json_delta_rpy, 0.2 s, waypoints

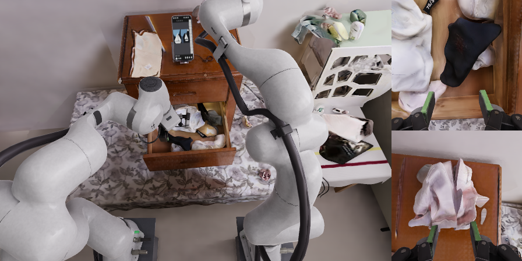R 754 -114 577, 53 12 -84, 21 -98 0, 51. L 391 102 288, 6 -2 -100, -100 4 -6, 70. Camera -104 -31 1187, 48 1 -87, -1 -100 -1

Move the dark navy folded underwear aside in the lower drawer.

{"right": {"position": {"x": -2.6, "y": -1.7, "z": -0.5}, "rotation": {"roll": -0.4, "pitch": 0.1, "yaw": -0.4}, "grip": 0.88}, "left": {"position": {"x": 15.5, "y": 2.5, "z": 0.2}, "rotation": {"roll": 1.3, "pitch": 3.6, "yaw": -1.7}}}
